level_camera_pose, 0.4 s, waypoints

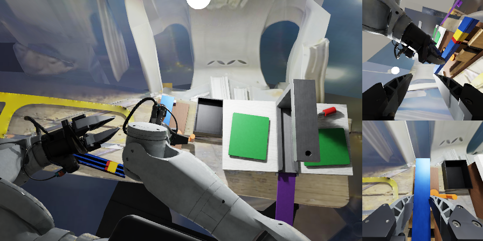R -52 908 245, 8 91 42, 98 0 -18, 34. L -166 835 244, 93 2 38, 6 98 -21, 48. Camera 992, 0 96 29, 100 0 0
R487727311508591542598500482034 L458709311593502538506598479048

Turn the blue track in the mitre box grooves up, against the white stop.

R487727311507591542598500482000 L459708311593501537507598480047
